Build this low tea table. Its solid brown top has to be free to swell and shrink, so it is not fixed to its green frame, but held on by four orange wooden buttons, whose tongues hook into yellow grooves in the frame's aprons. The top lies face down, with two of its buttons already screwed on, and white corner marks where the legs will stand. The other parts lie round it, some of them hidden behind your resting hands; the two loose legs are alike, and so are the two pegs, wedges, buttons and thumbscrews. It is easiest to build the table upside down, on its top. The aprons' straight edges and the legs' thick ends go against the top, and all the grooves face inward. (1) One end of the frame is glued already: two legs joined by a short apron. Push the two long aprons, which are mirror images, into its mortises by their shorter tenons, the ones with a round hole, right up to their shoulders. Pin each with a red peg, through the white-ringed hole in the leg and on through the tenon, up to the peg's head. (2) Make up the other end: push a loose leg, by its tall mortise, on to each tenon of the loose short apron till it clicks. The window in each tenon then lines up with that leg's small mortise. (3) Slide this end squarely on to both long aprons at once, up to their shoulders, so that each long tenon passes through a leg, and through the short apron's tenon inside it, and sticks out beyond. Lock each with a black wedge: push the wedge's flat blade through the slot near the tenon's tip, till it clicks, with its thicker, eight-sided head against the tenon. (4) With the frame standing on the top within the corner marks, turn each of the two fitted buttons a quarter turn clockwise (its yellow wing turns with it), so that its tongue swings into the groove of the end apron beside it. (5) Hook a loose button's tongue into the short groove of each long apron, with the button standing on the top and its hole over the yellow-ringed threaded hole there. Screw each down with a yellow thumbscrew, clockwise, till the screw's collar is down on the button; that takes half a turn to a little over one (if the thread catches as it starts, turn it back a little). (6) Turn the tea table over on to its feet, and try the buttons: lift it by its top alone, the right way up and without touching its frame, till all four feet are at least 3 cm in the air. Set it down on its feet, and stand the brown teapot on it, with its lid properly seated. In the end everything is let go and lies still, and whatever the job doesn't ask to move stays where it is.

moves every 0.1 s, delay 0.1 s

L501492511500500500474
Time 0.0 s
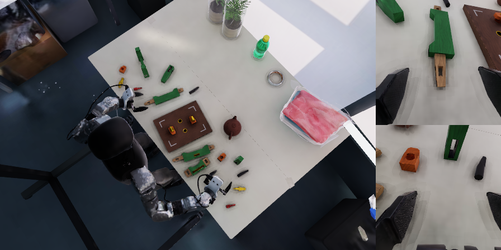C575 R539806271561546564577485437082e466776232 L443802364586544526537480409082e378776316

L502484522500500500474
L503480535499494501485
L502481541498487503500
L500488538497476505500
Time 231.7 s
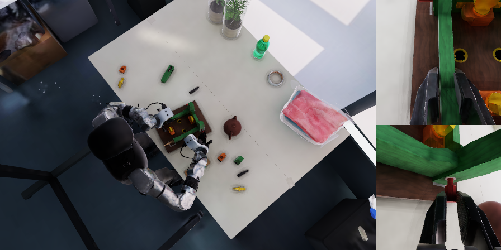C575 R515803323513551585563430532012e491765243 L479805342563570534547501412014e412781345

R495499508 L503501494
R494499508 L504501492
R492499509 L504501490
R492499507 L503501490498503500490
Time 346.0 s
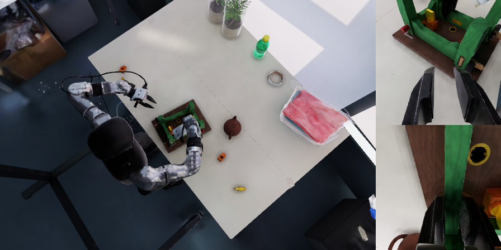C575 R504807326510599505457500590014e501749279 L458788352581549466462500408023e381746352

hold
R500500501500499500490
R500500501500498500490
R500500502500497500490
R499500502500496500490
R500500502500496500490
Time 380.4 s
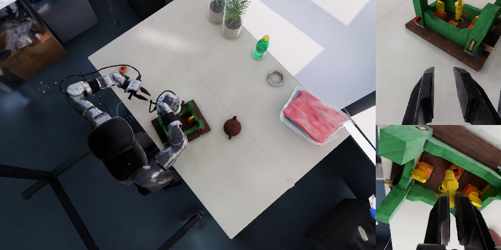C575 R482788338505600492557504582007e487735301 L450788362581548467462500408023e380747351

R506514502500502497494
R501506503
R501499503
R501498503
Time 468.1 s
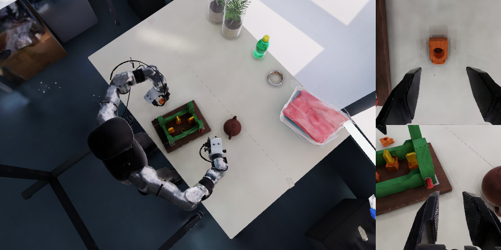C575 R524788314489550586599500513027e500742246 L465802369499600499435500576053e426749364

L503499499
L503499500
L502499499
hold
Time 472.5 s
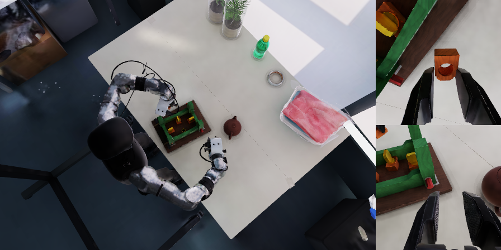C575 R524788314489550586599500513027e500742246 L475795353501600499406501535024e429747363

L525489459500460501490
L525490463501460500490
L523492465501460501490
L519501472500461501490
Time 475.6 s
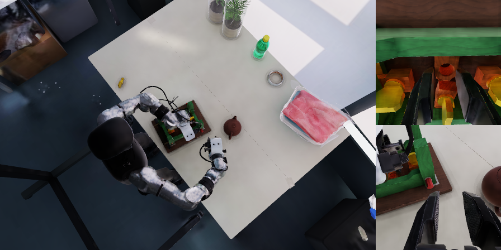C575 R524788314489550586599500513027e500742246 L490807329499600499412499453024e453753344

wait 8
L500500499
L501500498
L501501497
L502501496
L502501496
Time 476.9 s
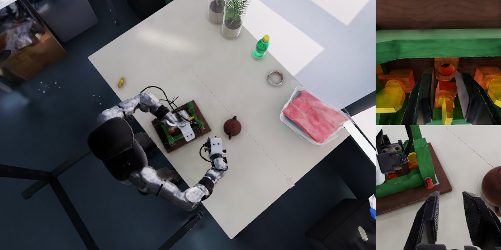C575 R524788314489550586599500513027e500742246 L490807329500600499411499454024e453753344

L502500496e504495496
L502500497e504494496
L501501496
L500503496
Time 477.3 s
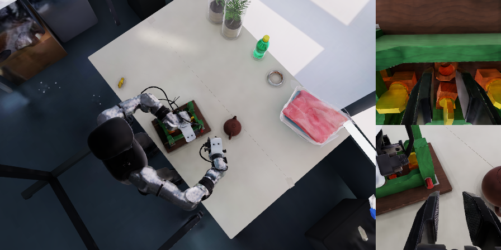C575 R524788314489550586599500513027e500742246 L491806328500600499411500454024e454752343

L500501498
hold
hold
hold
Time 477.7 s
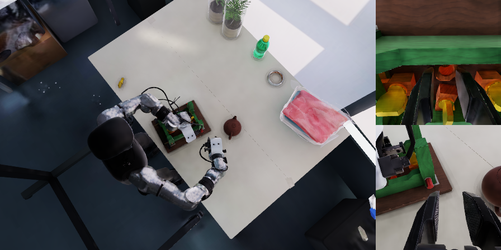C575 R524788314489550586599500513027e500743246 L491807328500600499412499453024e454751343

hold
R494496501504496505519 L498487501
R489492503508493510519 L497472503
R479481505513490516510 L496464502489497496490
R471472507516488518500 L496464501478493492490
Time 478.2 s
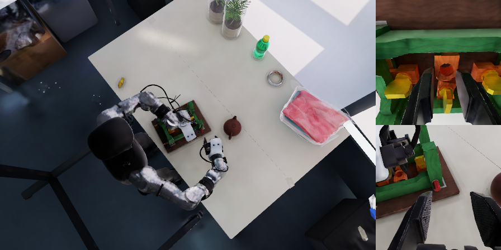C575 R521787314480545587598507519045e500744246 L491801329501600499411500454024e453749345

R463466507519486521500 L497467498469492487490
R458462507520484523500 L499468494466493485490
R459463508519485522500 L501469493465493483490
R460465509518485521500 L502468494465493482490
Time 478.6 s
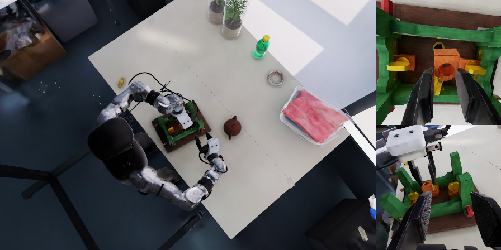C575 R508776316457519589589525537046e500745246 L488791330514593466418492444024e442750356

R465472513516487518500 L502467496465492481490
R469476516514489516500 L502466498465492481490e467522507
R476484519509493510500e500516508 L502466499465491481490e470522503
R481490519505497506500e500514507 L501466500465491482490
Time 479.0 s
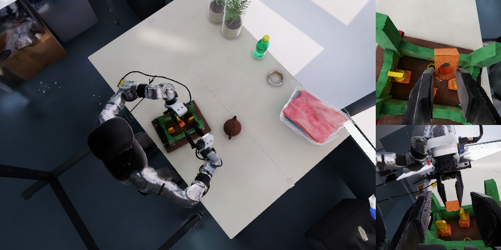C575 R497767321444493582576535555046e500748248 L488783329535566434422482440024e430760359

R489495513 L501467501467491483490
R494496506 L501468503469491483490
R497498502 L500472502472492485490
R497498501 L500476503475493486490
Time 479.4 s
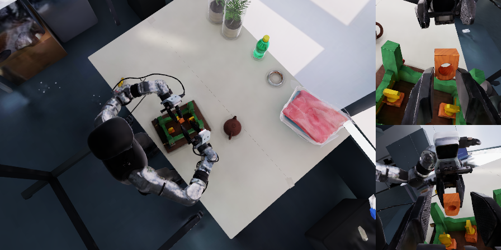C575 R493766325443488582574536557046e500751250 L488774328553529420425471440024e422768357

R497499501 L499482503479494489490
R497499501 L499487503482495491490
R498499501 L499492501489497494490
L499495501495499497490
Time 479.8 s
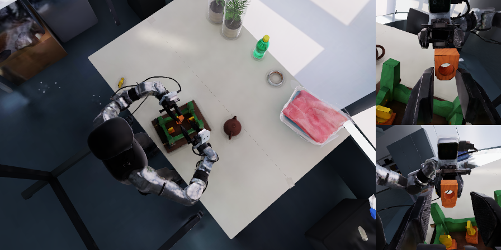C575 R493766325443488581574536557046e500752250 L488769329560502420426466443024e419774353

L499497500
L498499500
L498499499
L498499499
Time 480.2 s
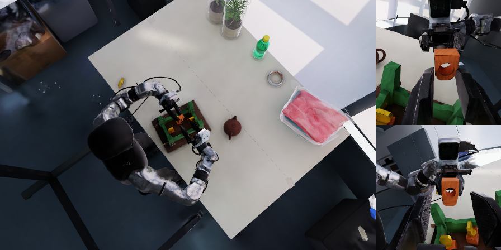C575 R493765325443488581574536557046e500752250 L488768329561500421426465443024e419775352

L498499499
hold
hold
hold
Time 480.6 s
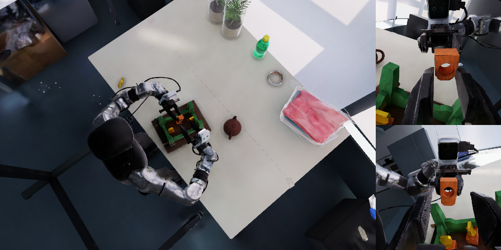C575 R493765325443488581574536557046e500752250 L488768329561499421425465443024e418775352

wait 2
R496500504501500500508
R491501508501500501508
R492501507501500501505
R494500506
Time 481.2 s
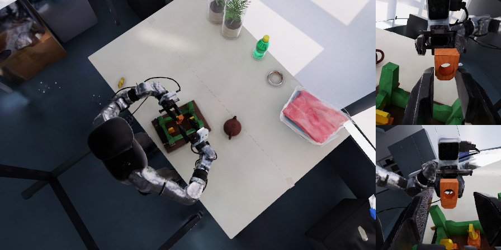C575 R491765327442487581573536558053e500752251 L488768329561499421425465443024e418775352

R495500507
R494500507
R495500507
R495501505
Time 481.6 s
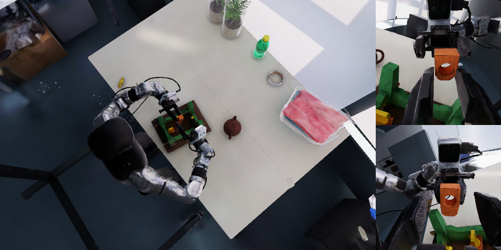C575 R489765329443487581573536558053e501753252 L488768329561499421425465443024e418775352

R495501506
R495501506
R496501504e499506501
R498502501e498505499
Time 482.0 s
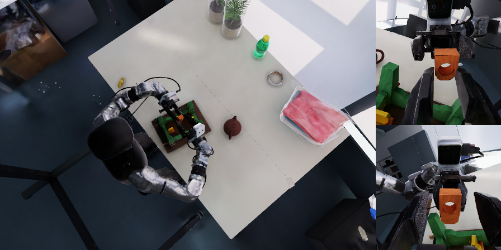C575 R488765332443487581573536558053e501753253 L488768329561499421425465443024e418775352

hold
hold
hold
R500500500500500500460
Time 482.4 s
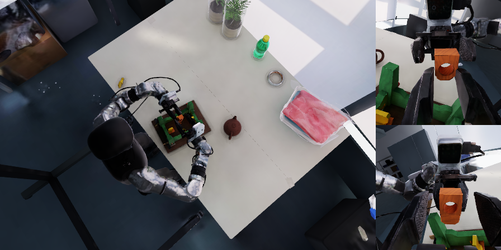C575 R487765332443487581573536558053e500755253 L488768329561499421425465443024e418775352

R500501500500500500460
R500501500500500500461
R500501500500500500477
R500501500500500500477
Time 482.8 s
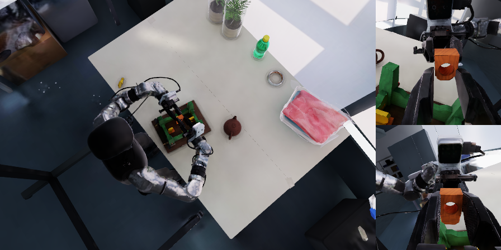C575 R487765332443487581573536558024e500755253 L488768329561499421425465443024e418775352

R500500500500500500477
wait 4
L500500500500500499516
L500500500500500499516
L500500500500500500513
hold
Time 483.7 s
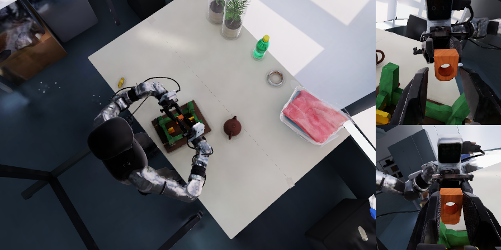C575 R487765332442487581573536558024e500755253 L488768329561499421425466443037e418775352

hold
hold
hold
L496500506
L493500510
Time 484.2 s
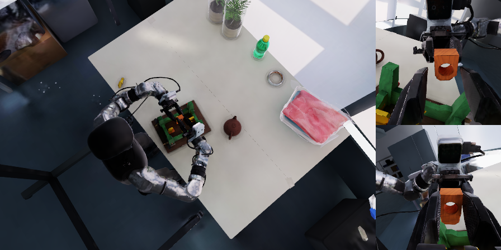C575 R487765332442487581573536558024e500755253 L488768329561499420425465443038e418775352

L491500513
L494500509
L495500508
L495500507
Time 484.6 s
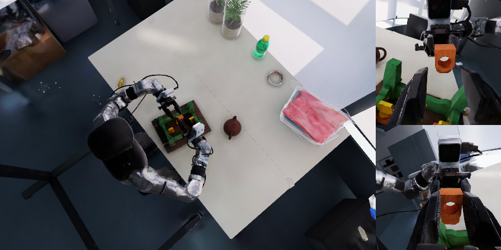C575 R487765332442487581573536558024e500755253 L485768332561499420425465443038e416774353

L495500508
L495500508
L495500508
L495500508
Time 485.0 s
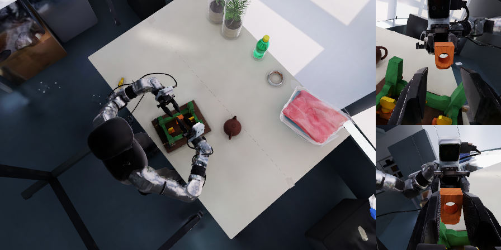C575 R487765332442487581573536558024e500755253 L484768335560499420425465444038e415774354

L496500505
L498500503
L499500502
hold
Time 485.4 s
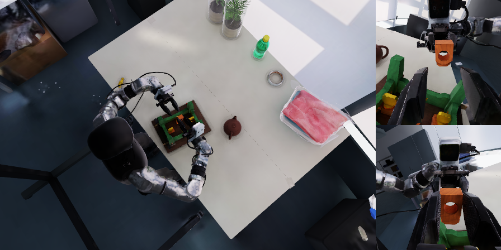C575 R487765332442487581573536558024e500755253 L483768336561499420425465443038e415773354

hold
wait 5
R500503500494500494490 L497500506506496502500
R500507500488499489490 L494500512512492504500
R499515500481497482490 L487500523519487506500
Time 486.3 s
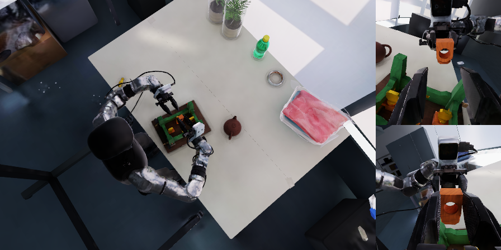C575 R488765332442492581575535557024e501753253 L482768338563503423428466440038e413772355

R498522500476496479490 L482498531522485507500
R499527500473497476490 L479497537524483507500
R499530499471497475490 L479496538524483507500
R500531498470497474490 L482497534522485506500
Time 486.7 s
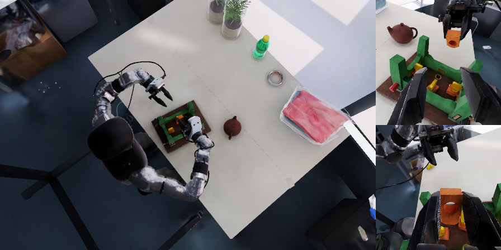C575 R487770333442529576581527552024e503744255 L475768349574528439443479420038e403766358

R502532498470498474490 L485498532520486506500
R502532497470498474490 L489499524517488505500
R504532496470498474490 L492500519515489505500
R506532496470499473490e496490543 L496500512510493503500
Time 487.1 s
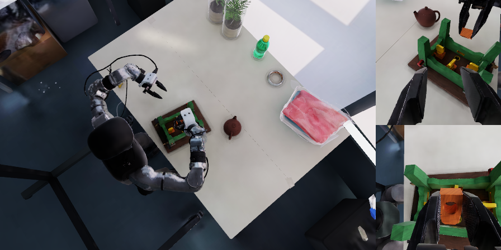C575 R486779333454569556586517549024e504736265 L470768358579545459456494410038e397760359

R508531495470499473490e492493548 L498500508505495501500
R512530496472500473490 L499501505502497500500
R513528498475500473490 L499501505
R513536496482502480490 L500501504
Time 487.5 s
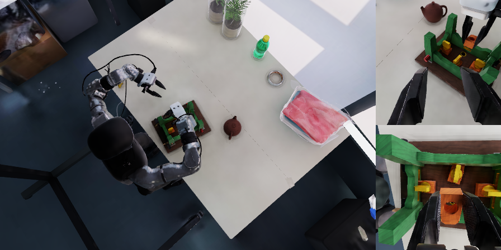C575 R485790332477594526586507551024e501734281 L469767360580548464460499408038e396759359

R514539497489503487490 L500501504
R512537498495503493490 L500501503
R508533501499501496490 L500501502
R507519502501501497490
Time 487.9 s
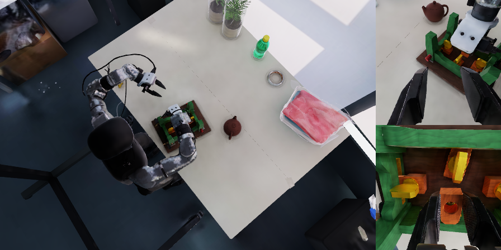C575 R487803331490599512587503549024e497738290 L469768361580548466461500408038e396759359

R506507503
R505501503
R504501502
R503500502
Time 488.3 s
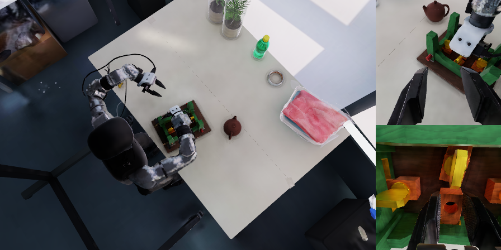C575 R488806331491599513587502549024e497741290 L469768361581549466461500408038e396759359

R503500501
R503500501
hold
hold
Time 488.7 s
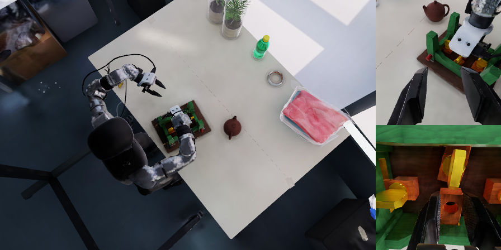C575 R488807331492599513587501549024e497741290 L469768361581549466461500408038e396759359

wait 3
R500500500
R500503499500502501490
R500506499
R499509499
R498508500
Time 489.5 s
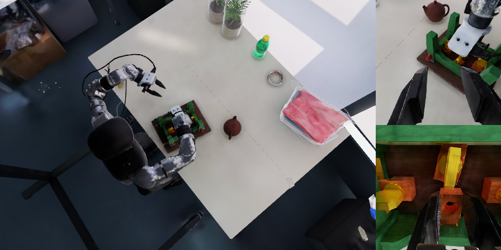C575 R489808331492599513588500548024e497742290 L469768361581549466461500408038e396759359

R499507499
R499506499
R499505499
R499505499
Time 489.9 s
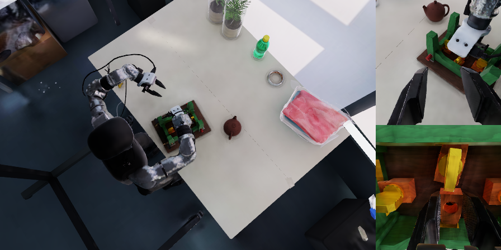C575 R489808331492599513588501547024e497742290 L469768361581549466461500408038e396759359

R499504499
R499503499
R499503499
R500500500
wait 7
R499500499
R499500498
R498500497
R498500496
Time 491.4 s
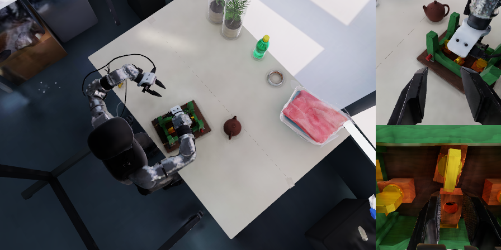C575 R489808331492599514588500548024e497742290 L469768361581549466461500408038e396759359

R497500495
R497500495
R498500496
R498500496
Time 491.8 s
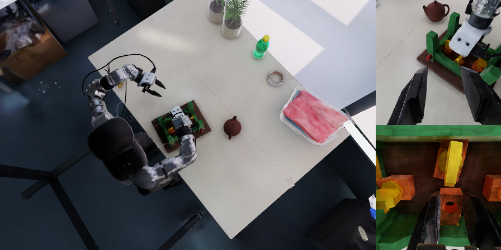C575 R489808330493599514588499547024e497742289 L469768361581549466461500408038e396759359

R499500496
R499500496
R499500496
R500500496
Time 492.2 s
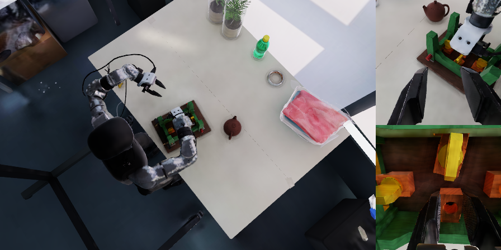C575 R490808330493599514588500547024e498742288 L469768361581549466461500408038e396759359

R500500496
R499500497
R499500497
R499500498
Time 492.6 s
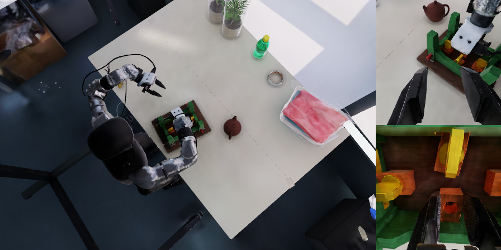C575 R490808329492599514588500548024e498742288 L469768361581549466461500408038e396759359

R499500498
hold
hold
hold
hold
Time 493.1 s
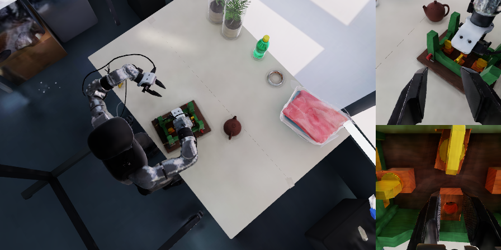C575 R490808328492599513588500547024e498742287 L469768361581549466461500408038e396759359

hold
R499500501501500500514
R500500501501500500510
R500500500500500500507
hold
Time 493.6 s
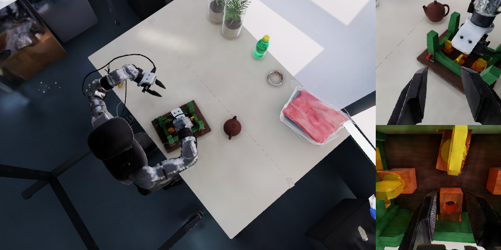C575 R490808328492599514588501547033e498741287 L469768361581549466461500408038e396759359

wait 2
R501486498
R502472496
R505466490506503510500
R507469486512506521500
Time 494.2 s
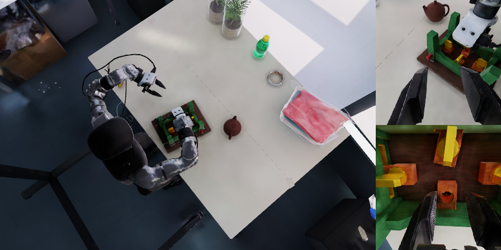C575 R491802327492599514589501546033e500738284 L469768361581549466461500408038e396759359

R513476479519509526500
R515482476523510527500
R525485469526513521500
R531485466528514515500
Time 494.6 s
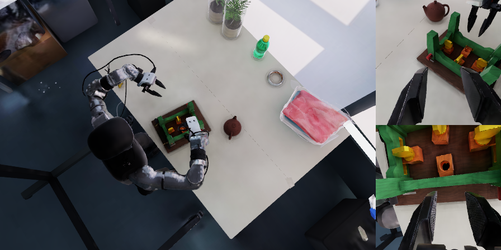C575 R499795317468587537593520532033e503737262 L469768361581549466461500408038e396759359

R534485465524514504500
R535486466519513496500
R534487469512510490500
R531488471507508487500
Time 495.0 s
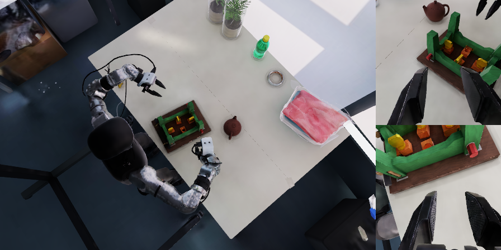C575 R511792302473574562596519519033e498736243 L469768361581549466461500408038e396759359

R525491478500505485500
R519495481496503485500
R509498490496501491500
R504500494498500496500
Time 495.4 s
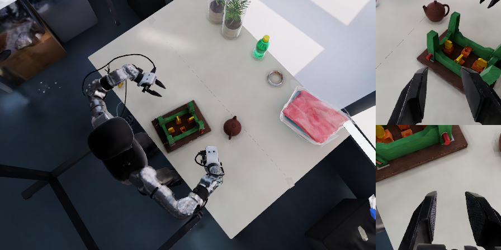C575 R519789295489576564599503513033e494733237 L469768361581549466461500408038e396759359

R502500498
R501500498
hold
hold
R501500498
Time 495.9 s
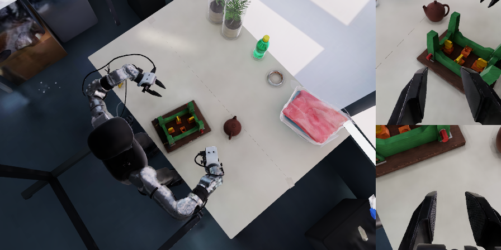C575 R520789294491577564599501513033e494732237 L469768361581549466461500408038e396759359

hold
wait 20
L500499501e499498500
L502496500501498499500e497494501
L504492500501496497500e493488500
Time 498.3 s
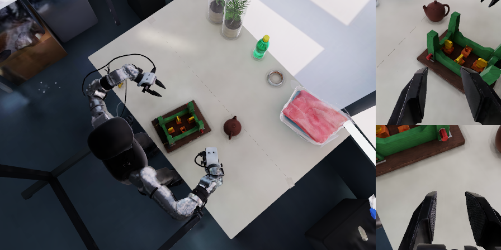C575 R520789294491577564599501513033e494732237 L470768361581549467462500408038e395758359

L505489498500494496500e490484500
L507487497499492495500e489481499
L508486496498490495500e489479499
L508487497496489496500e491479498
